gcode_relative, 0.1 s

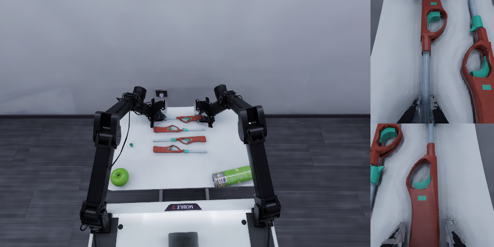R 497 -94 13, 0 71 -70, 100 0 1, 45. L 505 82 12, 0 -71 -70, -100 0 0, 8. Camera -96 -13 996, 50 -1 -87, -4 -100 -1

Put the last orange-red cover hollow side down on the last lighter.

T1 G91 G1 X-1.2 Y-0.3 Z-1.3 A0.0 B-0.1 C0.4 S45.5
T2 G91 G1 X0.0 Y0.0 Z0.0 A0.0 B0.0 C0.0 S2.3
